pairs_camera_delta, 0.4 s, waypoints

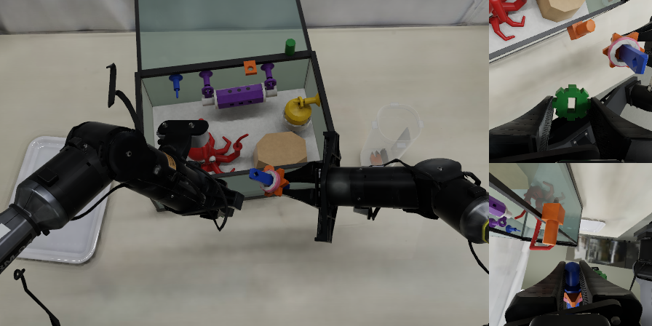R 64 35 694, -86 1 51, -13 96 -24, 14. L -44 62 661, 46 35 82, 85 10 -52, 41. Camera 852, -1 -40 -92

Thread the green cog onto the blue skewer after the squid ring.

R: position x=+0 y=+1 z=+0 rotation rx=+0.2 ry=-0.2 rz=+0.0 grip=-14 | L: position x=+27 y=-55 z=-56 rotation rx=+0.0 ry=+9.5 rz=-8.3 grip=-41
